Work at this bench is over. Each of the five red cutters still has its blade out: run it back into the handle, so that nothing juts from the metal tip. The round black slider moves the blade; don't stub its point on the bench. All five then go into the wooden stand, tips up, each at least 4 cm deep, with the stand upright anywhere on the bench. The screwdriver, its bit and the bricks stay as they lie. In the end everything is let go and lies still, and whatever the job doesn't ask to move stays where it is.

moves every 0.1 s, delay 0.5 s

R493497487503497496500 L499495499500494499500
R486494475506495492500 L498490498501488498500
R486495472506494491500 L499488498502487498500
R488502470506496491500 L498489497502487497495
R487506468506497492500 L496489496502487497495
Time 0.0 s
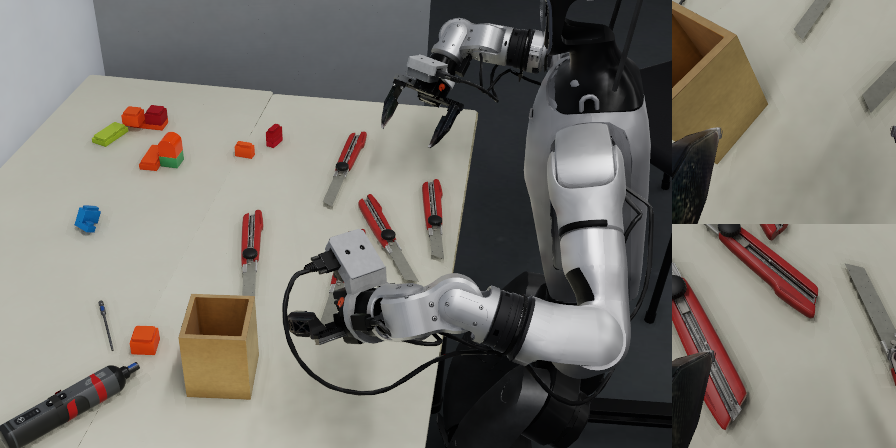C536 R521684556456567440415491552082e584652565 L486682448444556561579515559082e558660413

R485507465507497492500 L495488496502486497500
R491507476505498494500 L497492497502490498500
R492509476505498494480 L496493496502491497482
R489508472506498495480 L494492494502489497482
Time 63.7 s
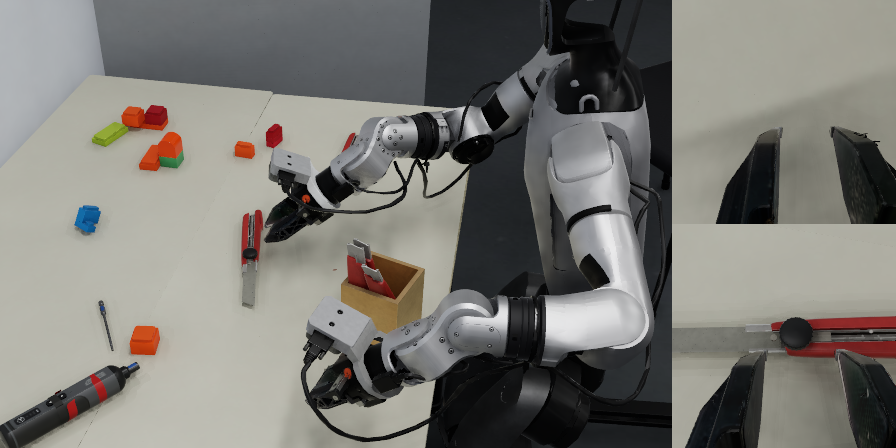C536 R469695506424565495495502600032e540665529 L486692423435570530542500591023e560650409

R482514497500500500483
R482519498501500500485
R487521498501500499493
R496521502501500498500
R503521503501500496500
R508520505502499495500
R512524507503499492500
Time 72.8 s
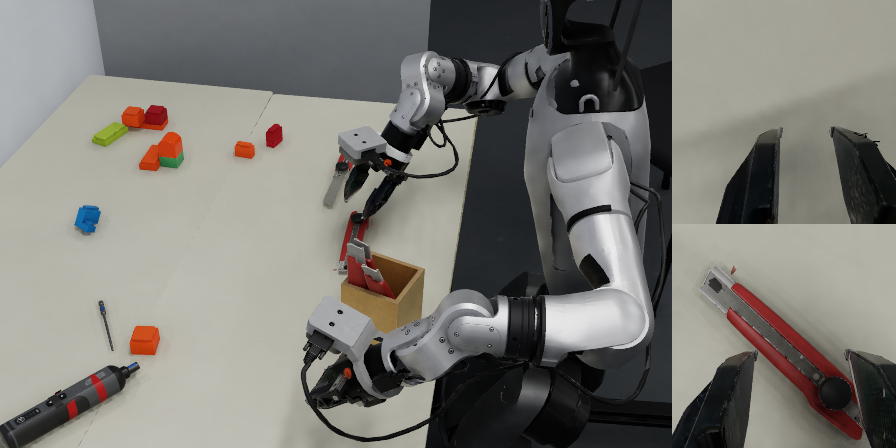C536 R501692516456586474440493579042e548657553 L486692423435570530542500591023e560650409

R497502498506490494500
R496501499506490494500
R495498497507488494500
R491496497510485494500
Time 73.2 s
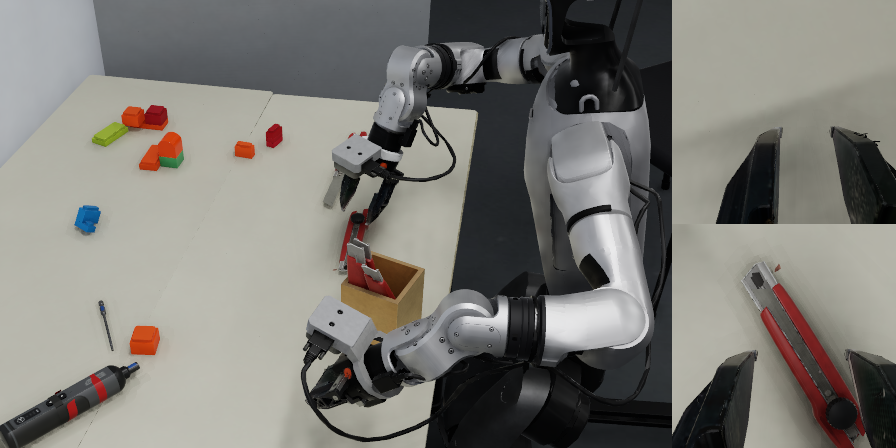C536 R501691512471592475421491561042e540647551 L486692423435570530542500591023e560650409

R493499499511485492500
R493501502511485491500
R492502504511486492500
R492500504507492496500
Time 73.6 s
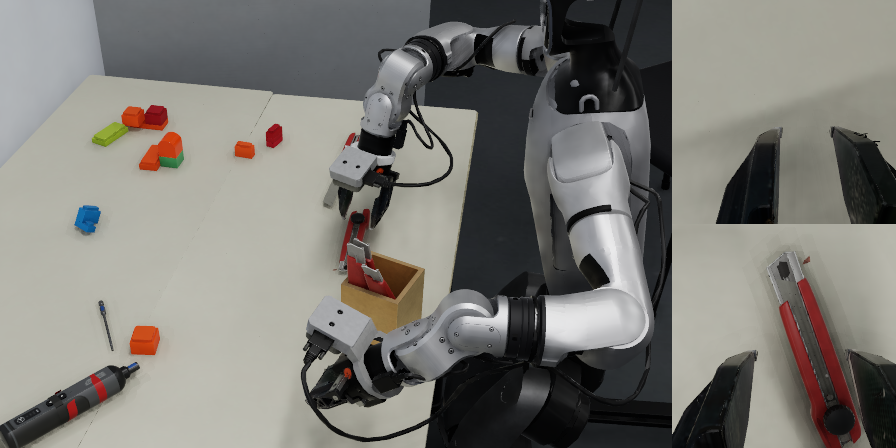C536 R501692510485597479411495545042e535638546 L486692423435570530542500591023e560650409

R491497504503498500500
R492494503
R491493500499502503500
R491492500499502503500
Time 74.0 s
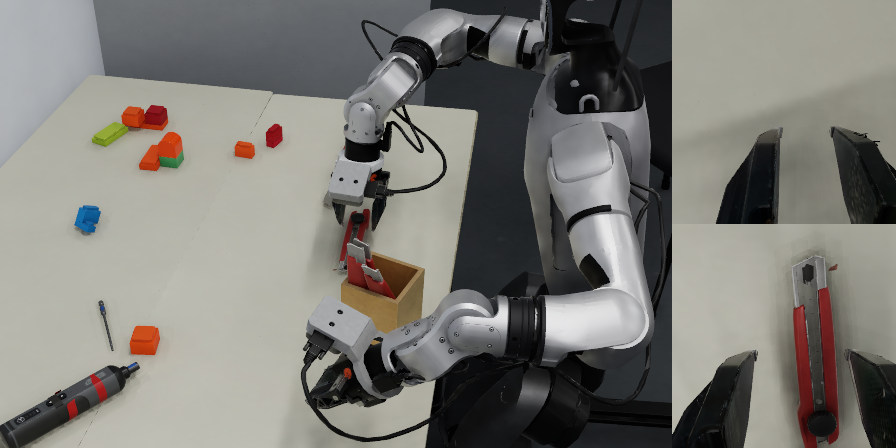C536 R501694509502600492402504522042e531632539 L486692423435570530542500591023e560650409

R491492500499502503500
R493494499
R496496499
R497497500
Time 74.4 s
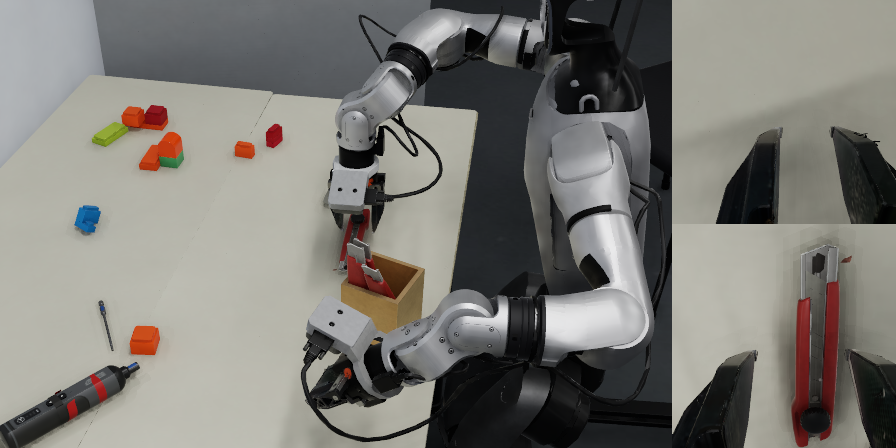C536 R501695510504600494402505520042e530631536 L486692423435570530542500591023e560650409

R498498500
hold
hold
hold
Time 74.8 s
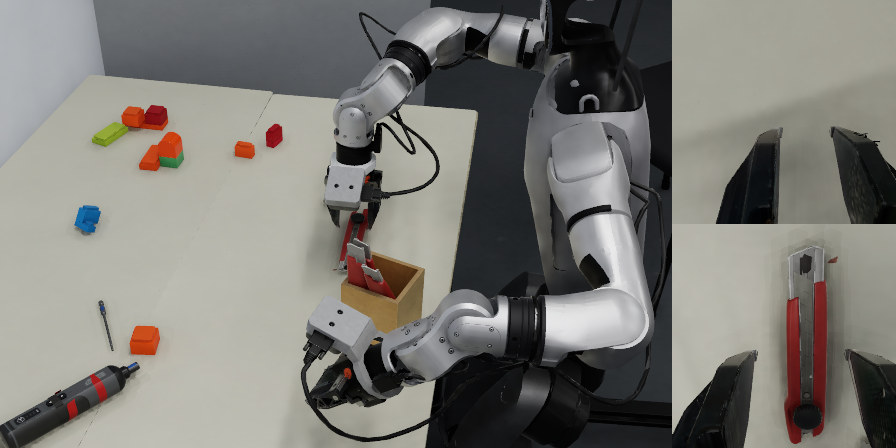C536 R500693510502600493402503521042e530631536 L486692423435570530542500591023e560650409

hold
R499514500500499500500
R498527500500498500500
R498534500
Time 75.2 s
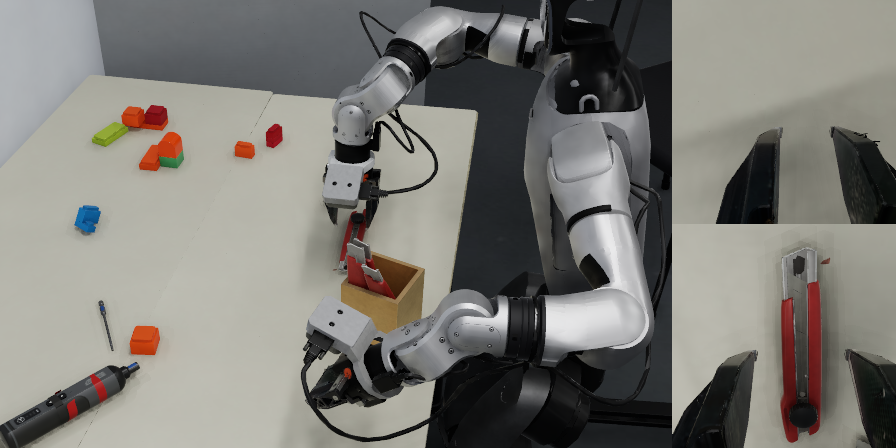C536 R499693510501600493402503522042e530632536 L486692423435570530542500591023e560650409

R497533502501498500500
R498523502501499500492
R498515503501499500492
R500508502501500500474
R502506501501500500477
R502504501501500500484
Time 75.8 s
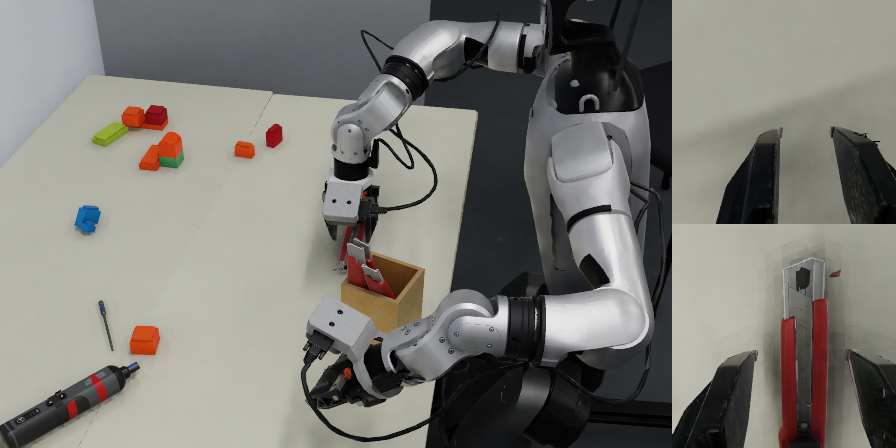C536 R499702509502600492402504520042e529636535 L486692423435570530542500591023e560650409

R503503501501500500485
R503503501501500499485
R503503500
R502496501
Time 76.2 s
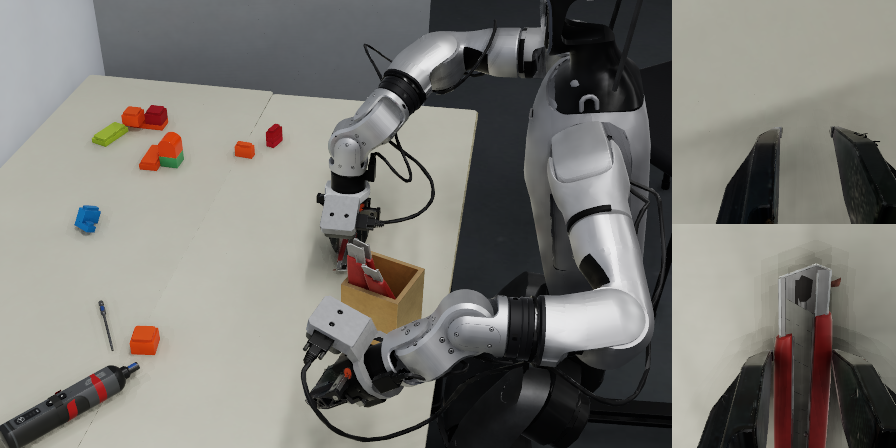C536 R498705509502600492402503519026e529639534 L486692423435570530542500591023e560650409

R502489501
R503482499493501501490
R502477497485502504490
R502474491479503506490
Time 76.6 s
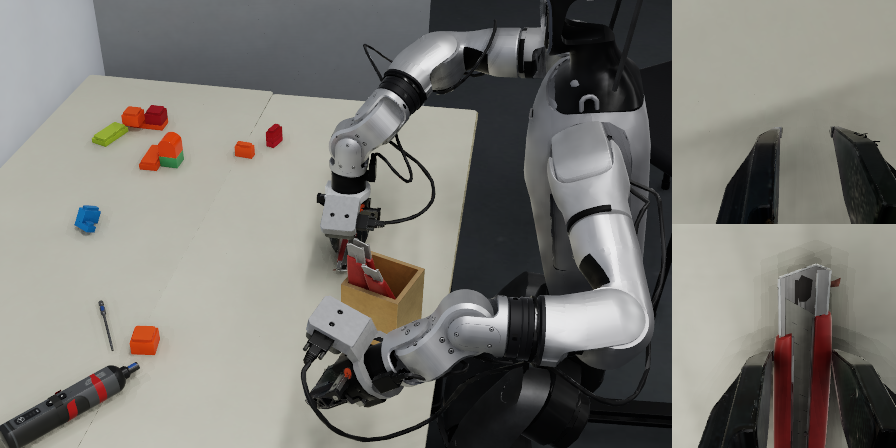C536 R498705509501600493402503519026e530638534 L486692423435570530542500591023e560650409

R502472485478502506490
R501469482478502507490
R500467482478502507490
R500465482477502507490
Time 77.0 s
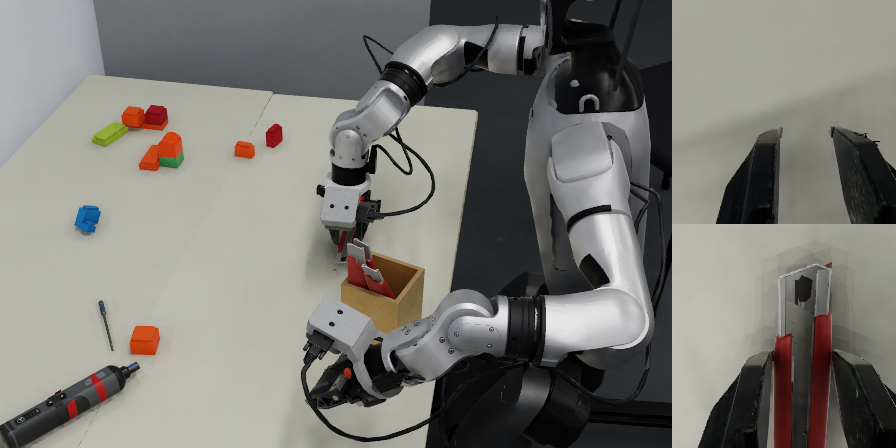C536 R497701512498599488403501523026e531636538 L486692423435570530542500591023e560650409

R499463481477502507490
R498462480477502507490
R498461480477502507490e513507513
R498461480477503508490e512509511
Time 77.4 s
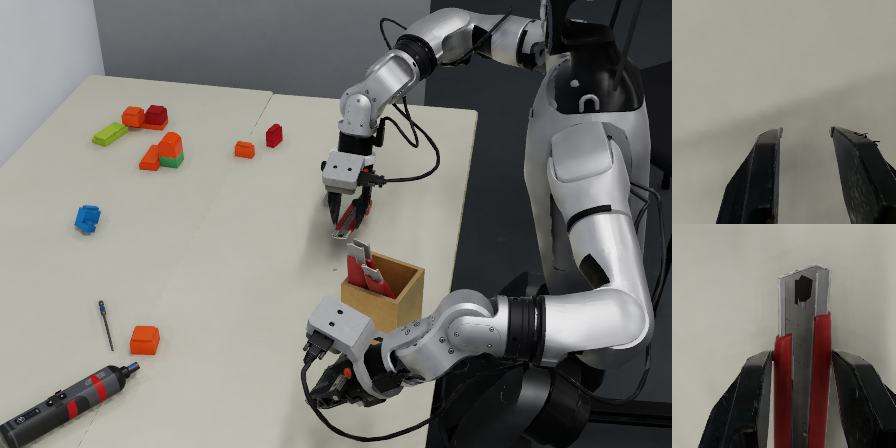C536 R497692510488593466404498528026e536635549 L486692423435570530542500591023e560650409

R497460481478503509490
R495458481478503509490
R496460481477503508490
R496462482477503508490
